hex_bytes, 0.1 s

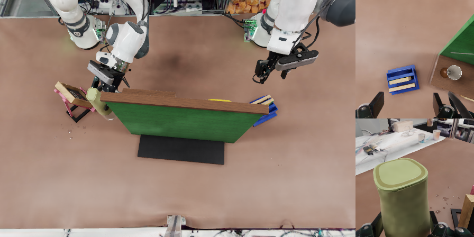R -345 827 364, -51 58 -63, -78 0 63, 68. L 341 700 403, 11 95 -28, -97 5 -22, 75. Camera 1042, -1 94 34, 100 2 0

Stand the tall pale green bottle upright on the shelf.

7CC7EC7808118037F6AD08008008008008008001E3
